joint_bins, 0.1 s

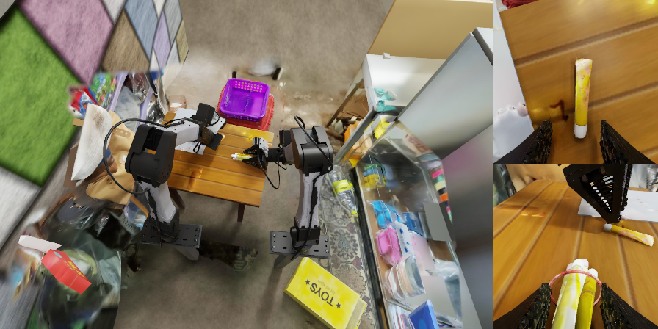R joints 10 125 50 20 -74 -53, 334 -10 14, 1 97 -25, 100 -1 -1, 41. L joints -13 104 59 -19 4 11, 390 124 25, 39 -18 -90, -43 -90 -1, 40. Camera -189 -34 949, 46 1 -89, 8 -100 2

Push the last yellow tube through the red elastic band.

128 128 128 128 128 128 92 128 128 127 129 128 127 110
